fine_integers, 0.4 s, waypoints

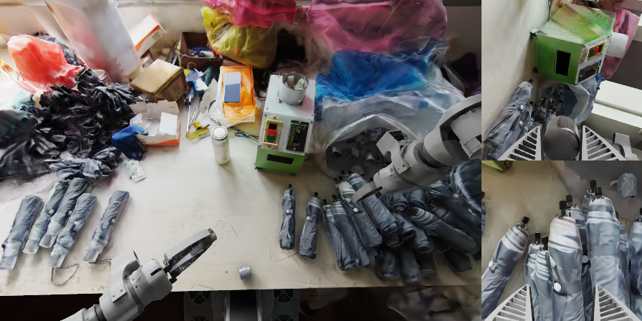R 450 -362 198, 1 0 -100, 15 -99 0, 62. L 335 101 206, 61 -76 -21, 33 1 94, 38. Camera 242 16 798, 48 -2 -88, -2 -100 1
44981,-36189,19796,31286,2406,105,6183,33524,10099,20624,15965,8117,2935,3783

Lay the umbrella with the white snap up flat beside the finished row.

45624,-36443,11569,31254,2962,-72,5360,33527,10106,20625,15958,8122,2946,0
